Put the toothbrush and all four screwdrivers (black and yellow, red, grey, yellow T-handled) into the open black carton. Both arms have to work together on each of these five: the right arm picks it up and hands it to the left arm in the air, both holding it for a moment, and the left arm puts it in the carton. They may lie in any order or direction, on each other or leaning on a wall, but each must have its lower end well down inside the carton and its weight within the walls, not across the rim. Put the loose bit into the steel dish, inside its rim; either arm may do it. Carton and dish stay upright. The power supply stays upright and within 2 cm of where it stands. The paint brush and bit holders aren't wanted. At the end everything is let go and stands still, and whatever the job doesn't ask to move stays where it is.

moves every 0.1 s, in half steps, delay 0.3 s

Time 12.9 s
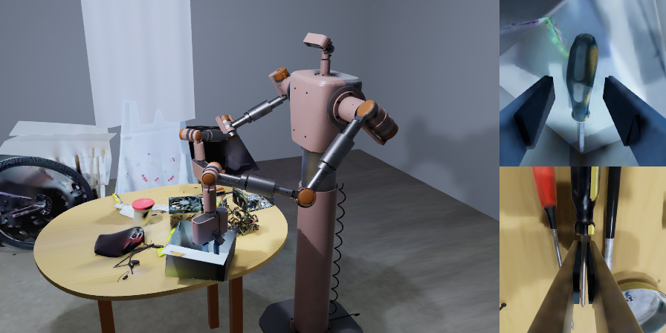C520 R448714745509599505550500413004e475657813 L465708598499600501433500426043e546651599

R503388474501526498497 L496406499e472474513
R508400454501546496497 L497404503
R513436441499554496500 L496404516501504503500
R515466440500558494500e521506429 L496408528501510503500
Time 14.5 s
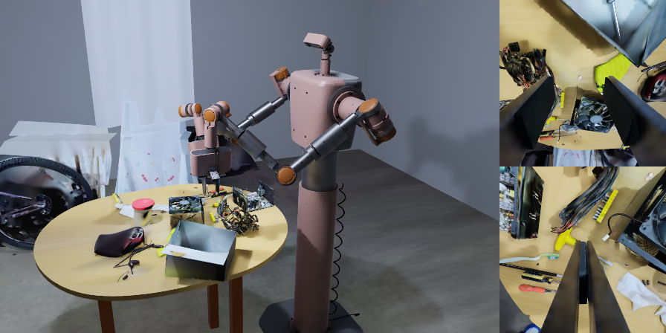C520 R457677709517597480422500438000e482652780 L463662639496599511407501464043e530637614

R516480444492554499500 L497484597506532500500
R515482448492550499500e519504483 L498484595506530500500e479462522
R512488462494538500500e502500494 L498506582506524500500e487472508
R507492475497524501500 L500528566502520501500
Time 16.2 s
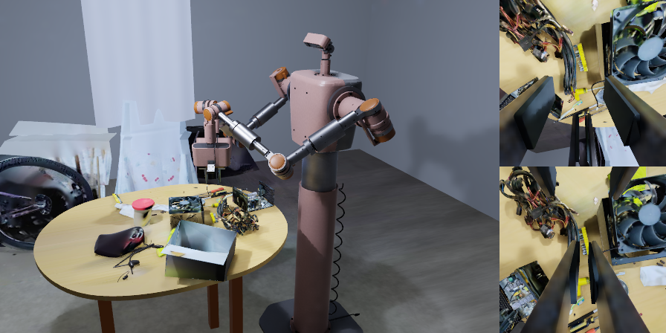C520 R462671691501594466400500497013e487653774 L462669676501598520400500504043e524628620

R485518554508444503500e457482542 L500478489
R483518558509442503500 L498474487
R486518557509444503500 L500472483
R483520558509444505500 L501474475
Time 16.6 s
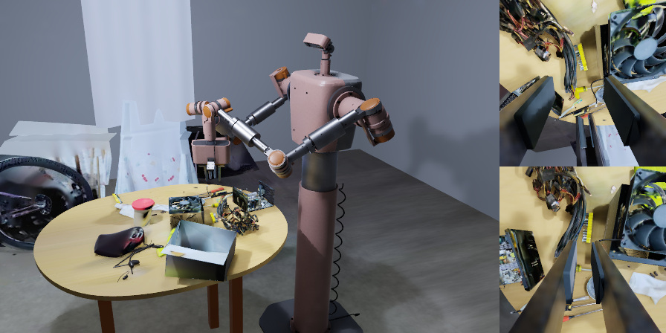C520 R461674699510595472407500464013e482651779 L462666675501598520400500504043e523625618

R483520558506444506500 L500474470
R484518556506444506500 L501478462
R487518555506442506500e490500522 L502482458
R484518556505442508500e494504523 L502490454
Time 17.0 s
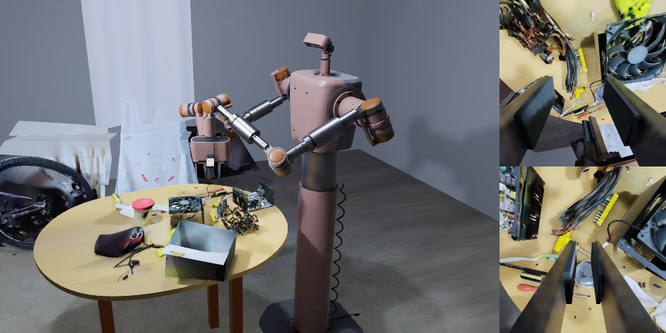C520 R457678712517597485436499423013e475648786 L462660670501598519400501503043e523622615

R485518554504444508500 L502494454
R486520557503444510500 L502498454
R485520558503444510500 L501500456
R485520558501442509500e498514542 L502500460
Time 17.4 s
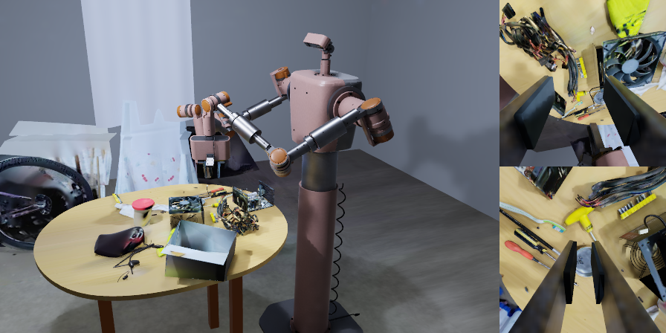C520 R455681722516599494470499405013e472648791 L463658663501598519400501503043e524621610

R484520556500442511500e503518544 L502500465
R487540555498444510500 L502500471
R486560557497444508500 L501500473
R491590543500460506500 L502500477
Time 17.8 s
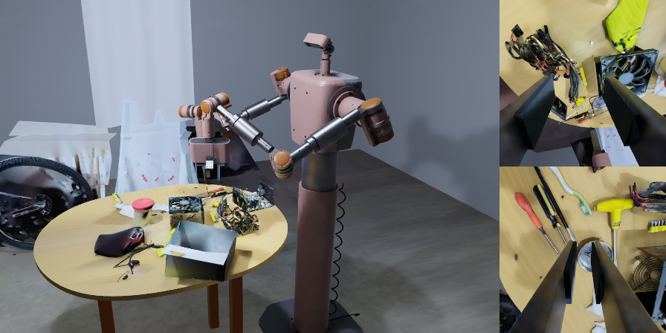C520 R452685733509600501515499401013e471649801 L463658654501598519400501503043e526621605

R494608530501476504500e532544546 L500500481
R498590516500490500500e529536525 L501500485
R504564506 L500498489
R502530501 L500498494
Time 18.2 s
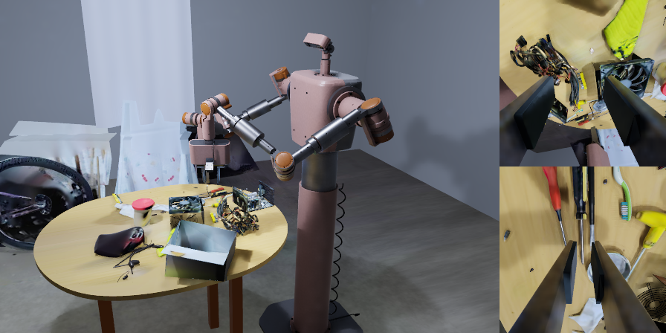C520 R449699742503600501548500412013e472654812 L463658649501598519400500503043e527621602

R500508500 Le500508506
Le499510508
hold
hold
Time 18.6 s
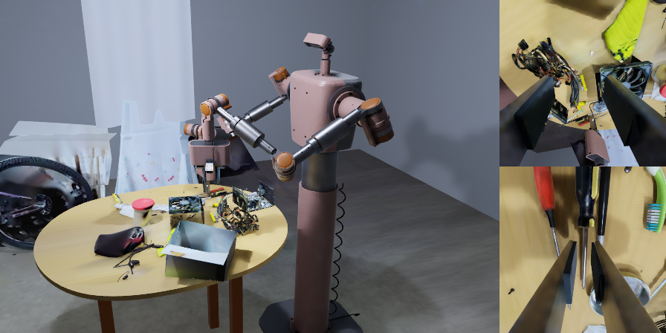C520 R449710743503600501550499413013e476659815 L463657647501598519400501503043e528622601

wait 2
R502506501
R502512501
R502516501
R502518501
R501516503
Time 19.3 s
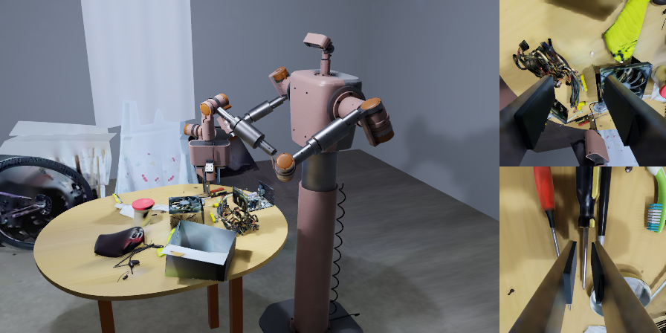C520 R449710743503600501550499413013e476659815 L463657647501598520400501503043e528622602

R499512502
R499510504e492492510
R498510506e491492512
R495508507
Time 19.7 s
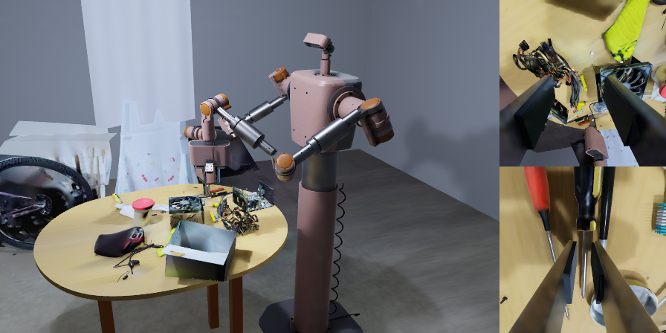C520 R449713743503600501550499413013e477660816 L463657647501598520400501503043e528622602

R496506505
R499504504
hold
hold
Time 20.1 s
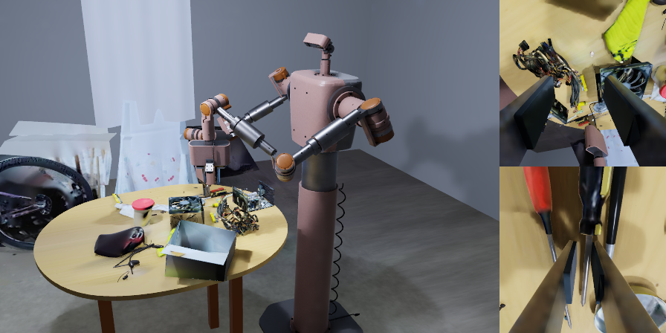C520 R449716745503600501550500413013e477659817 L463657647501598520400501503043e528622602

hold
R500500500500500500488 L499500504
R500500500500500500488 L500500506
L499500508
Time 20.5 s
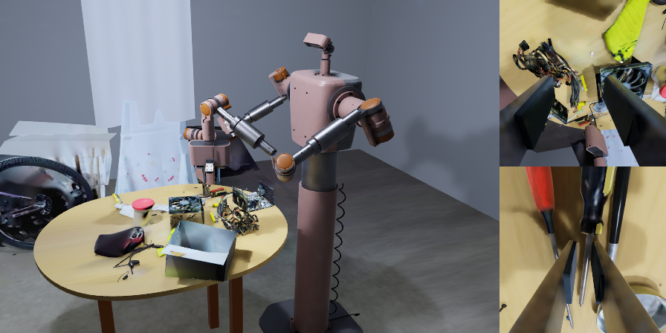C520 R448716745503600501550500413013e477659818 L463657647501598520400501503043e528622602

L498500510
R500478500 L499498515
R500456500 L498498516
R499418496500502500497 L500498519
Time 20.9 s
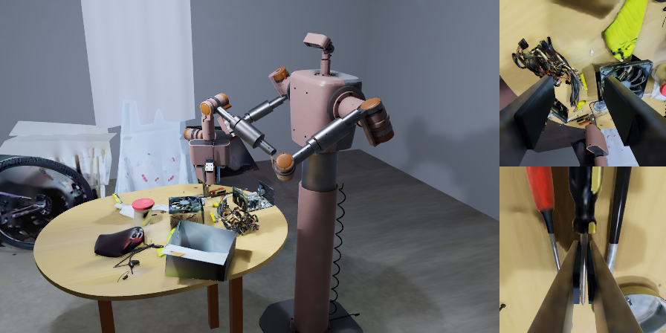C520 R448716745503600501550500414004e476659818 L463657648501598520400500503043e528622603

R499388491500506500497 L499498521
R502388471501526498497 L497498525
R509402452502546494497 L499496527
R513436441501556492497 L498496529
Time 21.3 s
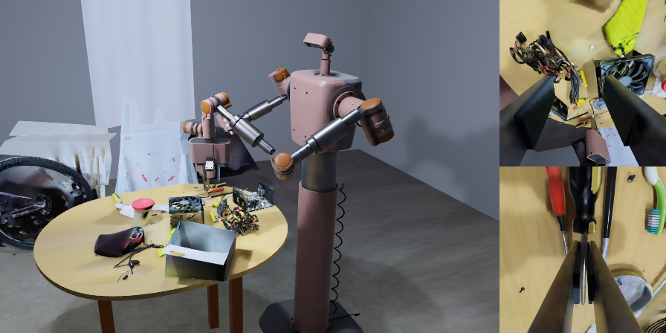C520 R449705745504600503548500413004e474656815 L463657652501598520400500504043e527622605

R514462437501558492497 L497496531
R515476440499558491497e527508425 L498496535
R517480442499558491497e532512429 L497496537
R521478437497560490497 L496496539
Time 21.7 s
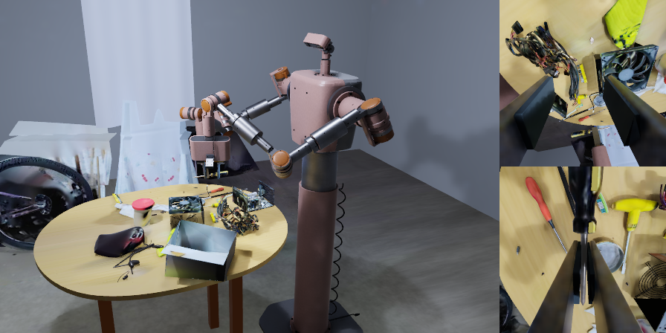C520 R451687735510600501509500400004e472650801 L463656658501598520400500504043e525622609

R519478437495560490497 L497496537
R516476438495560490497 L498500535
R515478442495558492497 L498504535
R517478440494558494497 L497510531
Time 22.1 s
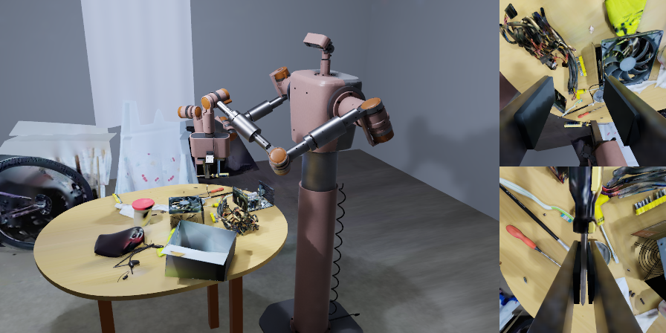C520 R454682723515599494464500407004e476651789 L462655666501598520400500504043e523621613

R517478440492560493497 L499516527
R515478440491558495497 L499520521
R515478440491558495497 L500522517e498498499
R515476440491558497497 L500522513e499498496
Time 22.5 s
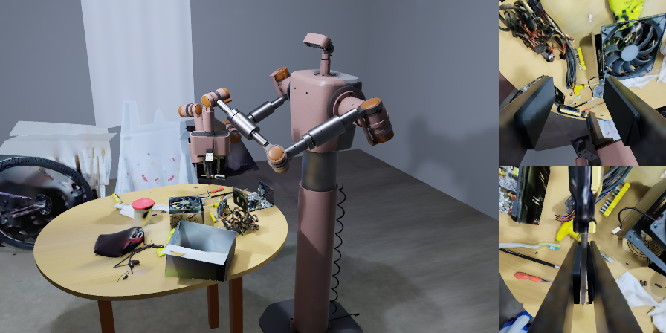C520 R457679712516598485430500429004e481652781 L462656671501598520400500504043e522621617

R516476438489560496497 L501524509
R517478442490554498497e523506478 L500524506
R515480448492550499497e516504486 L500524506
R509486463494536500497 L501520504
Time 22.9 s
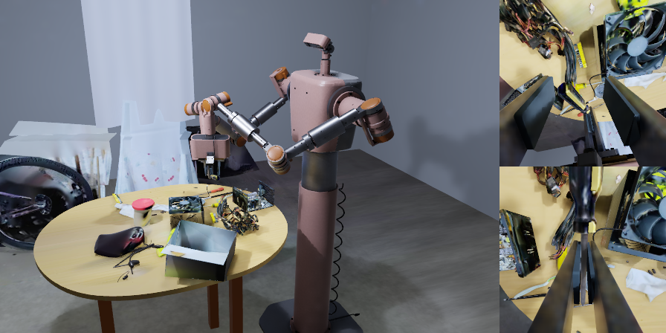C520 R459674698508596472404500473004e488653773 L462661675501598520400500504043e522622618

R508490473496524501497 L501518503
R505496487497512501497 L501516503
R504498495e482496515 L501512503
Re474494520 L499510502
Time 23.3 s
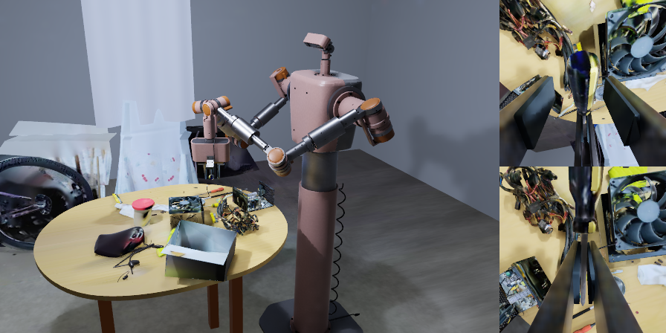C520 R461671691500594466400500500004e491654770 L462665676501598520400500504043e523624618

R497500503 L500508500
L500504500
hold
hold
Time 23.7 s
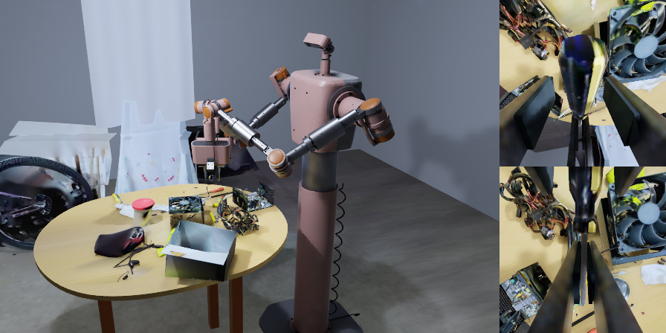C520 R462671689499594465400500503004e490654771 L462667677501598520400500504043e523625618

hold
L500500500500502500460
L500500500500502500460
L500500500500500500477
L500500500500500500480
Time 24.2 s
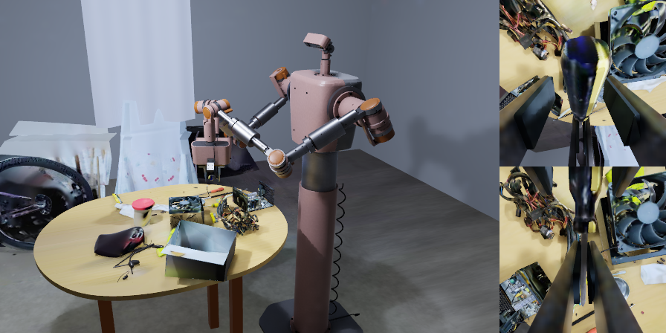C520 R462671689499594465400500503004e489654771 L462667677501598520400500504032e523625619

L500500500500500500480
L500500500500500500480
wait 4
R500500500500500500533
R498500499500500500533
R500500500500500500520
hold
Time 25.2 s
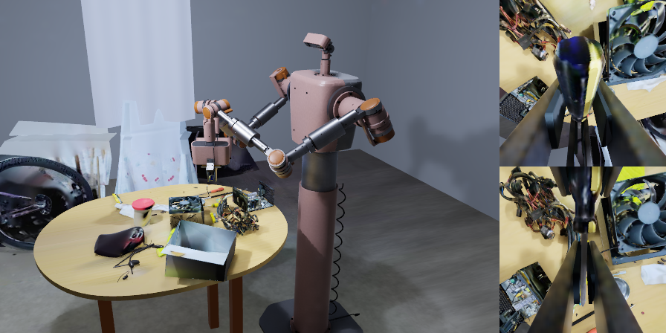C520 R462671689499594465400500503011e489654771 L461667677501598520400500504020e523625619

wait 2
R500480506
R501460515
R498458546502512501500 L503502480498494499490
R495464577503522499500e476504536 L505504457498488499490
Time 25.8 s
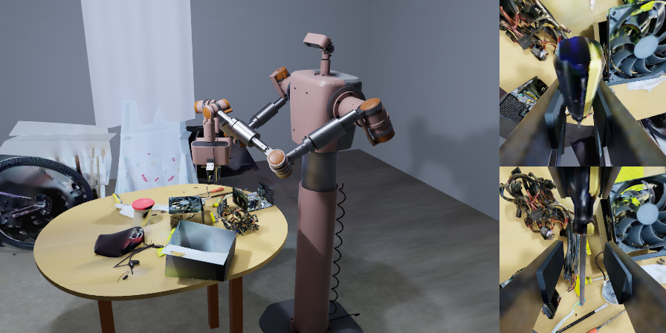C520 R462670689499594465400500503037e489654772 L461668677501598520400500504020e523625618

R493506606504534499500e487534565 L507508415498478499490
R490548622508544501500 L510508389497470501490
R493566631509548499500 L512510366496464501490
R493566631508548496500 L513510358496462499490
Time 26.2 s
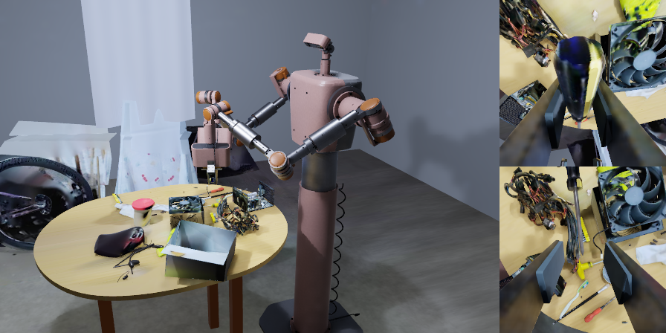C520 R462663701495594467401501515037e487654776 L462669670500598519400501498020e525627614

R493566631508548496500 L513512354496460499490
R493566631508548496500 L515512352496460499490e550530439
R495570630506546496500 L515510352496462499490e548530449
R494576628506546494500 L514510356496460499490
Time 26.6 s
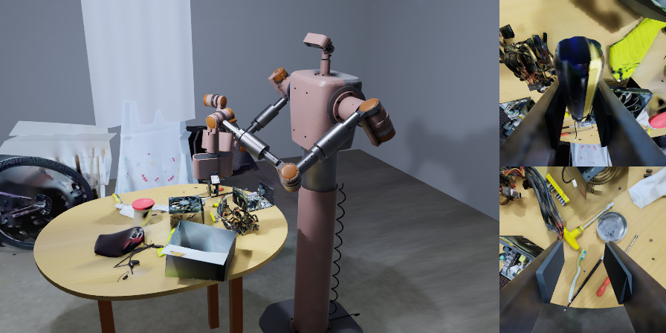C520 R460675727487596475412500548037e491666793 L465671644496599516404501472020e533631598

R496592599504536495500 L513510364496462499490
R498604571503526497500 L513510371498466499490
R503588539503514497500 L510508402498474499490e523514483
R505564517 L507506432499482497490e511516500
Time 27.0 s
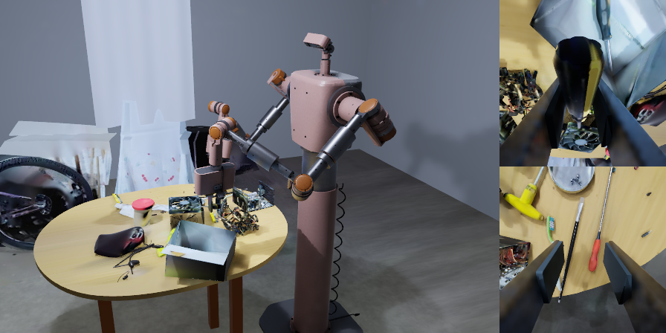C520 R458690752483597484433500574037e501676810 L467673615493599511415500447020e542635587

R503534503 L504504472501490498490
R504512501 L501500492
hold
hold
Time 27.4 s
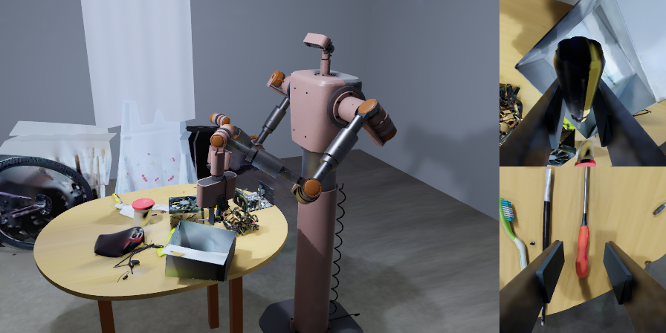C520 R458705759483598487440500580037e511682819 L469674596493599509425501433020e547637582

hold
R498508499500502500500 L501520498
R495516496500504500500 L499540497500502500490
R495524496500506500500 L499580497
R495530496 L501610498
R497530497 L504618499e527560527
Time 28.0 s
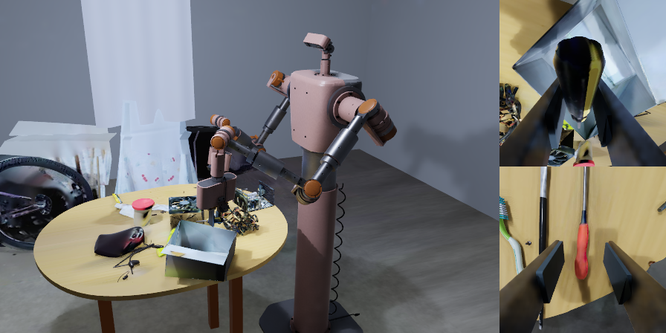C520 R458706759483598487441500580037e512682820 L469676596492599509426501433020e548639583

R497528497 L504610499e523556532
R499524497 L503582503
R499522497 L502556501
R499514497 L500528500
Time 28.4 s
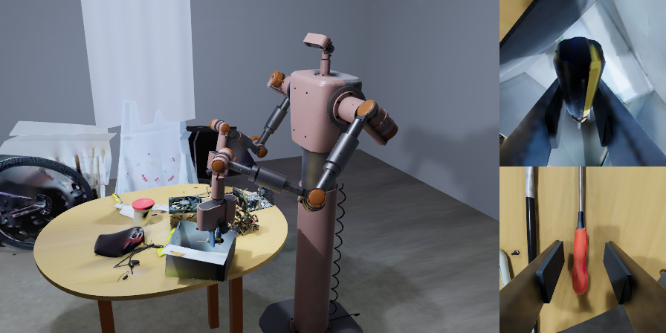C520 R456712758482598487443500582037e514683821 L469699595492599509425500434020e553647586

R500504500 L500510500
L499500502
L500500500
hold
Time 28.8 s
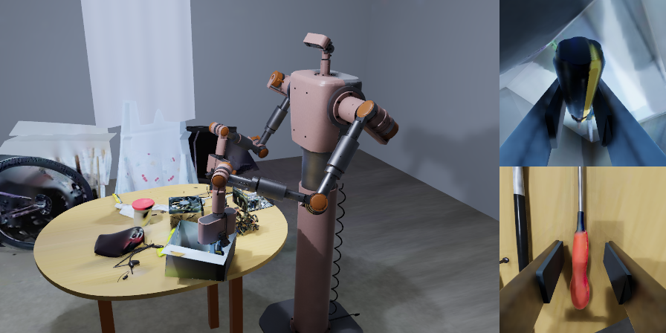C520 R456715758482598488443500582037e515683821 L469706595493599509425501433020e555651588

R503502497500500500463 L500500500500500500515
R504500495500500500463 L500500500500500500515
R503500497500500500484 L500482500500500500511
R501500498500500500488 L500464500
R501480498500500500489 L500432500
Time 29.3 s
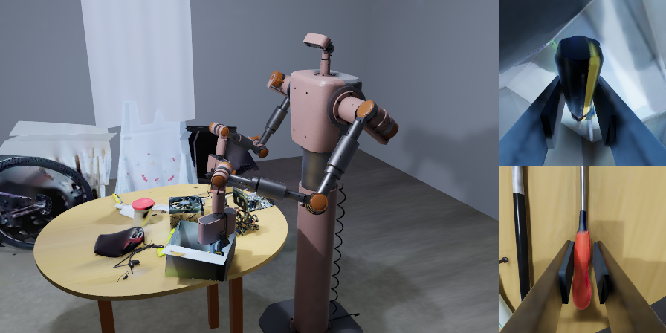C520 R456715758482598488443500582015e515683821 L469706595493599509425501433029e554651588

R501460498500500500489 L500406500
R500422494 L497384503499502502500
R500396489498496499490 L497376508
R499386451497482503490 L493382538499512502500e453462523
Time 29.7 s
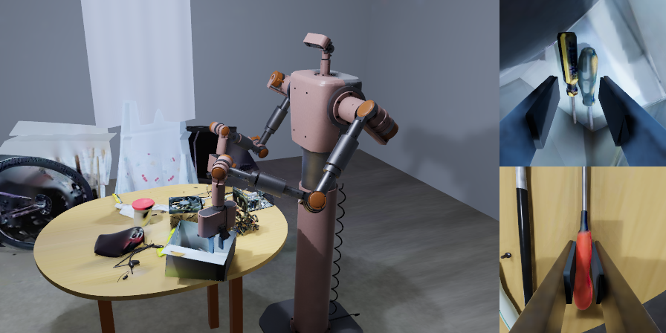C520 R457712758483598488443499582013e513682818 L470695596494599509425501434034e551647587

R499392421495470507490 L489394566499520502500e445466542
R504418389493458508490 L486428603500528500500
R508442371491452507490 L486456620498534499500
R511456364492450505490 L487472629498536499500
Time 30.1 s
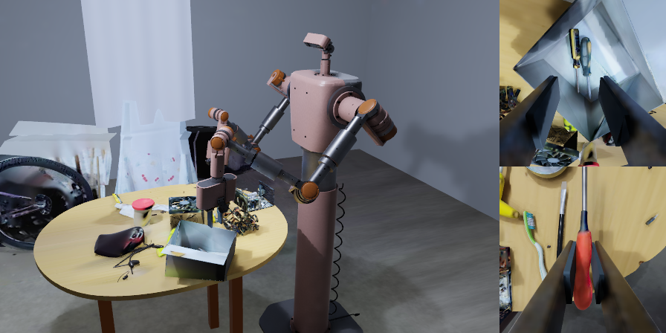C520 R457691749483597485434500575013e503677808 L469671602494599509421501439034e544640590

R511458364492450505490 L487476629498536499500
R510458366492450504490 L487476629500536500500
R512458366490450503490 L487476629500536500500
R511460374490454503490 L488478627498536499500
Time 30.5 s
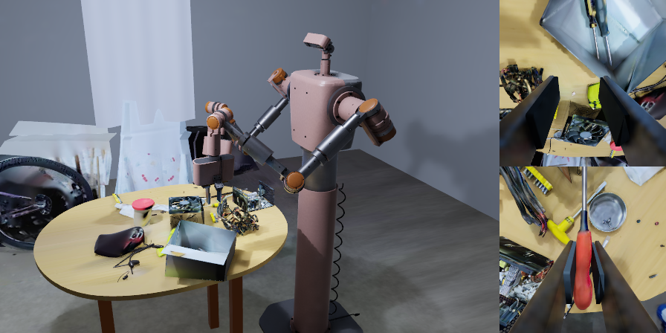C520 R459682726485596475414500551013e495670795 L466665624496599509410500457034e535636600

R511464383491456501490e465442445 L488478627498536499500
R509472412494468500490e467450462 L488480627497534501500
R504480442497480501490 L489484626497534501500
R501490473500490500490 L494522593498524499500e484476539
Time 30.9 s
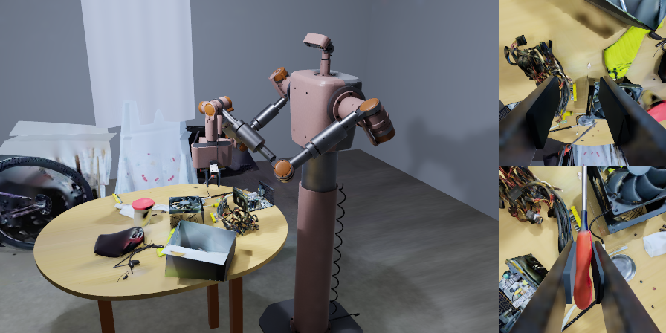C520 R461674700494593465402500517013e489661782 L464660650499600509402501482034e527630613

R502496490 L497558561500514500500e498500512
L500562523498506499500
L502550507
Re490498509 L502526501
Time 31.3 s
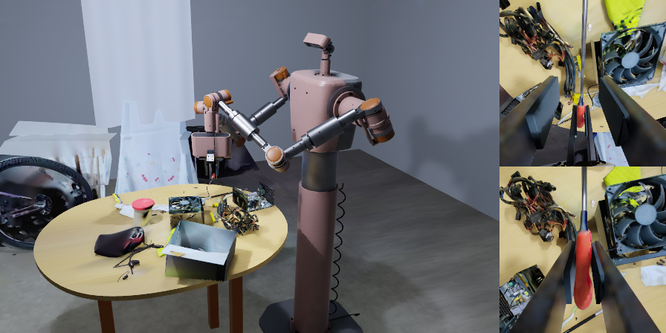C520 R462671689498593462400500504013e485654776 L462661673500600509400499503034e522625625

Re490498509 L500510500e501498492
Le498492493
hold
hold
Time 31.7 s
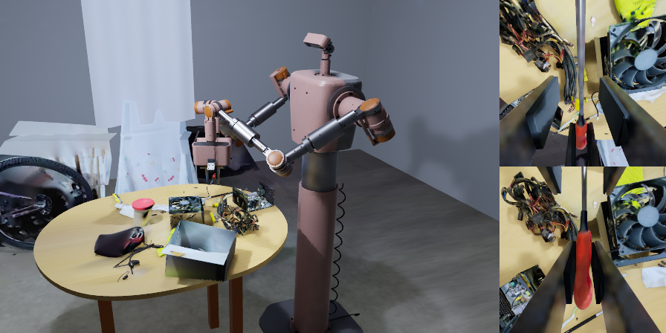C520 R463670689499593462400500503013e485653776 L462669674500600509400500504034e523628625

hold
L500500500500500500465
L500500500500500500465
L500500500500500500485
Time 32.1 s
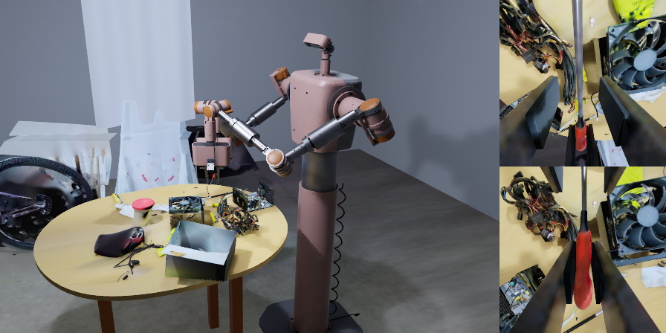C520 R462670689499593462400500503013e484653777 L462669674500600508400500504034e523627624

hold
hold
hold
hold
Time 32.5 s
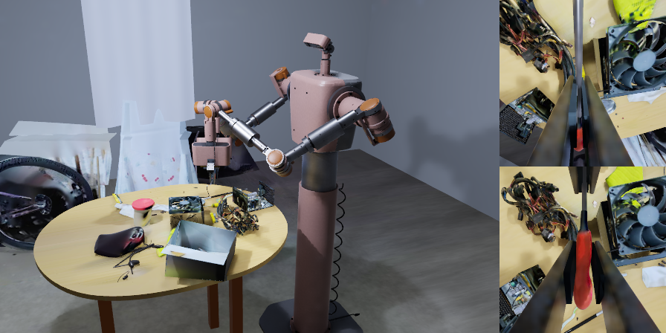C520 R463670689499593462400501504013e484653777 L462669674500600508400500503003e523627624

hold
hold
hold
R500500500500500500514
R500500500500500500513
R500500500500500500508
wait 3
R500484506
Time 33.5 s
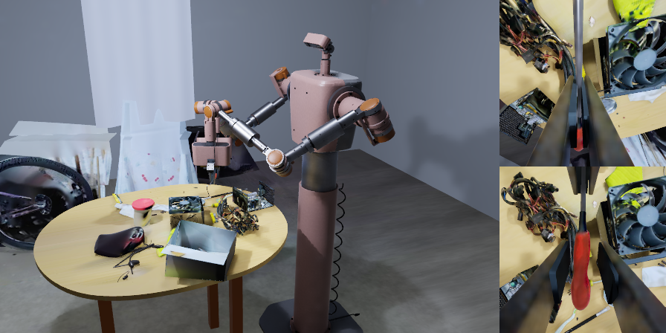C520 R463670689499593462400501504025e484653777 L462669674500600508400500504002e523627624

R500466513
R503456539503508499500 L499502478500494500498
R508452560505514498500 L500502458498488499498
R514500584512528496500 L499506421496476499498e512502443
R521548599518542492500 L496508394498468499498e520506428
R526570610522546487500 L495510366496462501498
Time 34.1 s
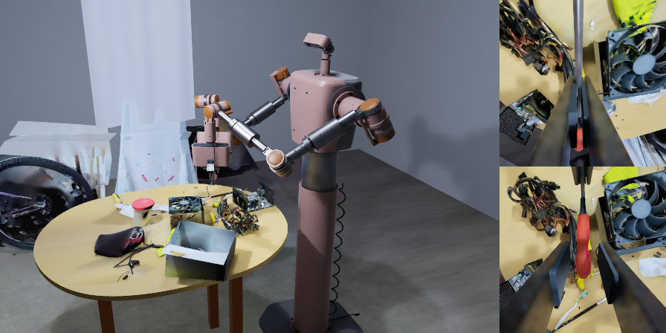C520 R463664695499593464400501508025e483652778 L462670671500600508400500501002e524627622

R527570608520546486500 L497510361494458500498
R526570610516546485500e528554563 L499512357494458498498
R526570610515546482500e532552569 L496510358496458499498
R524576604513544481500 L497510356496458499498
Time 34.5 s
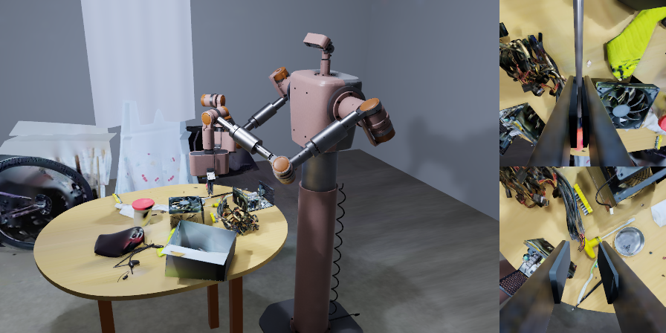C520 R467672715497597477407505537025e486659785 L461672649499600505403501477002e527629609

R524582594511542481500 L498510359494460498498
R519592571509530486500 L498510365495460496498e517504476
R513598547505520491500 L496508375497462497498e511504487
R508578524502510494500 L499506410499472497498
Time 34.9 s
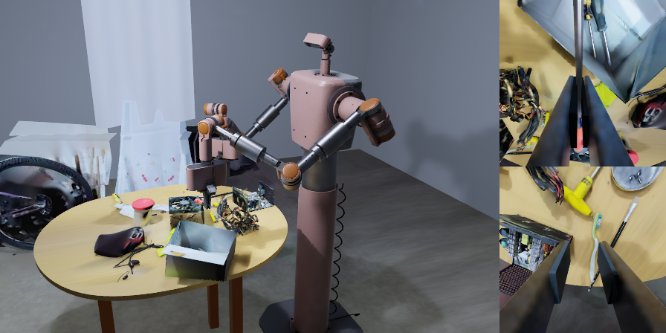C520 R472687736503599487426511566025e494670798 L461674621500600501414500450002e533629597

R506556513 L499506438499480497498
R503528503 L499502468500490500498
R501510503 L500500489
Le499506508
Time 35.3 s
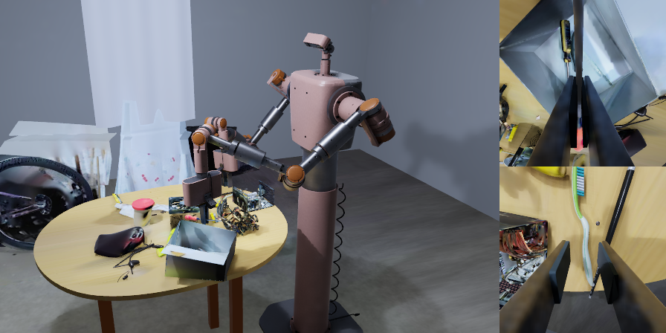C520 R474704744508599489436513576025e503678808 L460676599502600499428501431002e535629593

hold
hold
hold
hold
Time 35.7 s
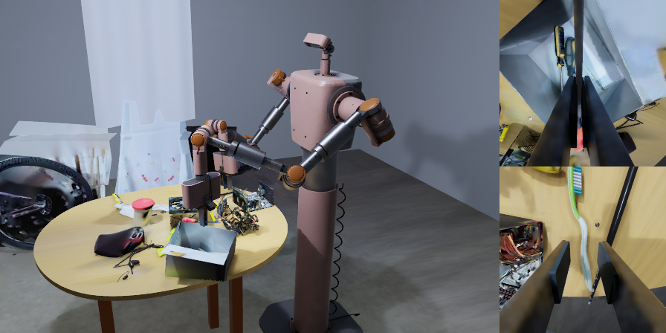C520 R474706745508599490436513576025e504678809 L460675595502600499430500428002e536629592

hold
R503508499 L500520500
R503516499 L500540500
R503524499 L500580500
R503530499 L502610501
R505530498 L504616499e516556525
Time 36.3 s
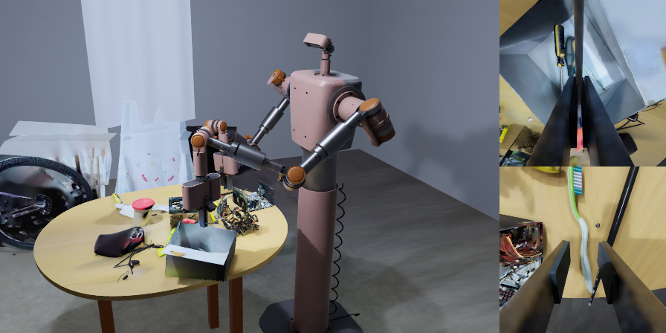C520 R474707744508599489436513576025e505679810 L460679596501600499430500428002e537632593

R505528498 L504608499e513548530
R503524499 L501580503
R503522499 L501556503
R503512499 L500526500
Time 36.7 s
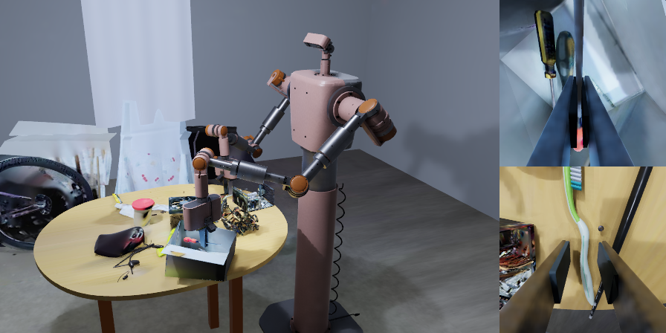C520 R475713744508599489436513576025e507680811 L460701595501600499430500429002e539640596

L502508501
hold
hold
hold
